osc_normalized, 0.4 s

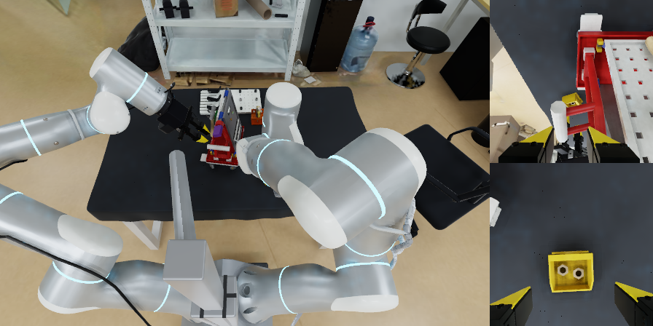R 435 -156 92, 0 0 -100, 34 -94 0, 72. L 466 87 238, -8 -67 -73, 99 -12 0, 28. Camera -115 -42 965, 55 -1 -84, 1 -100 2

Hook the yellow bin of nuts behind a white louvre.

[0.005, 0.004, -0.001, 0.001, -0.003, -0.003, -0.68, -0.050, -0.026, 0.010, 0.054, -0.004, 0.004, 0.33]
